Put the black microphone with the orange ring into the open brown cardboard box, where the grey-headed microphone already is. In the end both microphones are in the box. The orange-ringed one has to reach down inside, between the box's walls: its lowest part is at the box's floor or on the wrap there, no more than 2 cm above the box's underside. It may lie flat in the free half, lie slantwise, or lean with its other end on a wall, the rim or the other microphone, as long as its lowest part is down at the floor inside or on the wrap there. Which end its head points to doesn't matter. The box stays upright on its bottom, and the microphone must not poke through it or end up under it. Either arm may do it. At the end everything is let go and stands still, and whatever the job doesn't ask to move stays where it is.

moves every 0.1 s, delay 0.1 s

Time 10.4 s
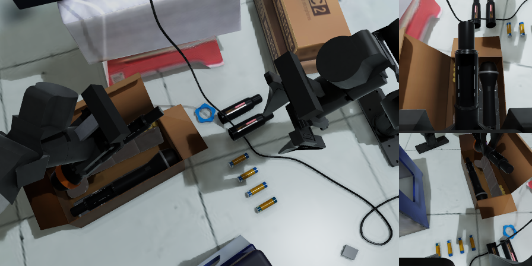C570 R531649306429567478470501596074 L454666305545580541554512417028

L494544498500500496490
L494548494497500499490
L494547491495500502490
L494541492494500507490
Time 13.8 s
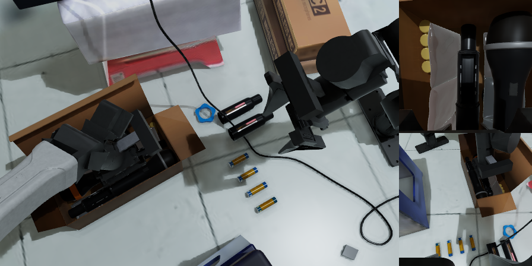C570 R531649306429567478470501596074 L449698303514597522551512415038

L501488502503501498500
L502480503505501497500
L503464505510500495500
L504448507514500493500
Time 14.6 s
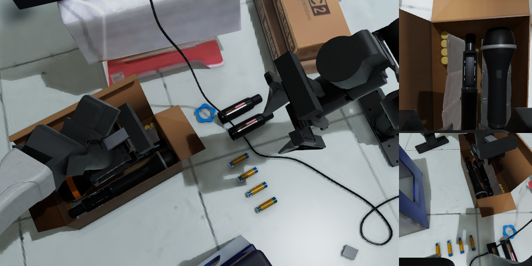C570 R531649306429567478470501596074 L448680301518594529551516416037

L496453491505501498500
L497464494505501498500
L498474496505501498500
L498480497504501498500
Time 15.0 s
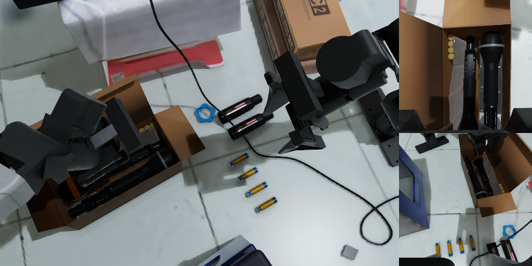C570 R531649306429567478470501596074 L447671299518594530551517416037

L498481497504501498500
L498481497504501498500
L498481498505500498500
L498481498505500498500
L499484499504500499500
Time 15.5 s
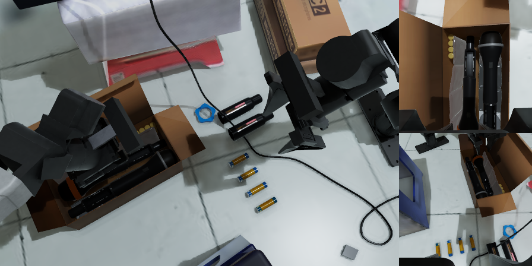C570 R531649306429567478470501596074 L447668298520593532552518416037

L499490499
L500498500
L500502499
L500502499
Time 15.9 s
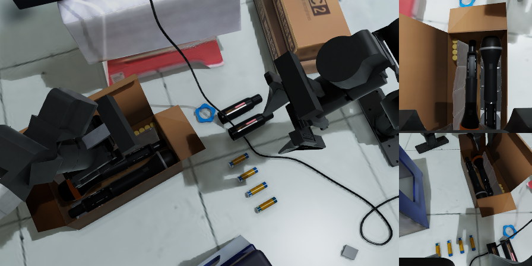C570 R531649306429567478470501596074 L447666298520592534551519416037

L499502499
L498502500
L499502500
L499502500
L499502500
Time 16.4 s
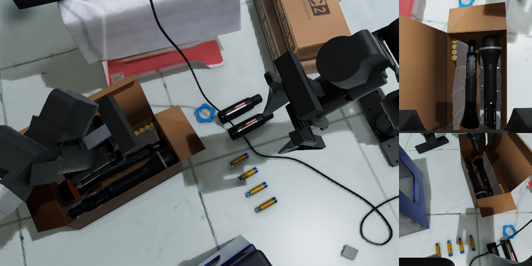C570 R531649306429567478470501596074 L447666298520592534551519416037

hold
hold
hold
hold
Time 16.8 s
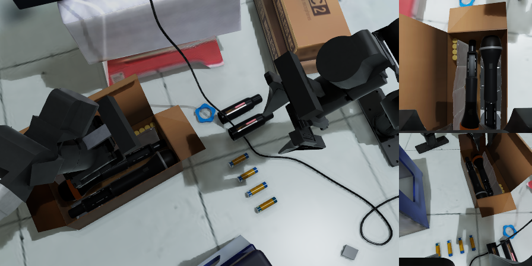C570 R531649306429567478470501596074 L447666298520592534551520416037

hold
hold
hold
hold
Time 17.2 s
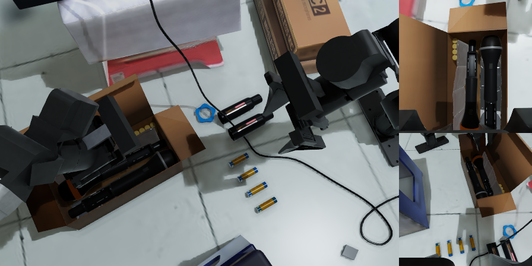C570 R531649306429567478470501596074 L447666298520592534551520416037

hold
hold
hold
hold
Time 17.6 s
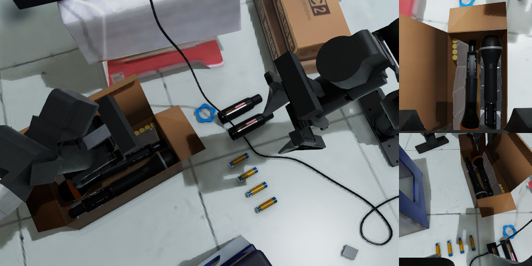C570 R531649306429567478470501596074 L447666298520592534551520416037

done
